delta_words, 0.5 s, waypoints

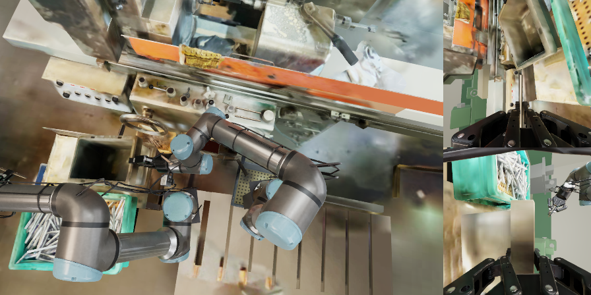R -274 1067 210, -93 37 9, -37 -93 4, 43. L -705 1010 148, 31 52 79, -12 85 -51, 9. Camera 1288, 7 97 25, 100 -7 0

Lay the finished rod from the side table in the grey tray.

R down 42 away 1 tipaway 1 tipleft 11 close 41 L right 0 close 9
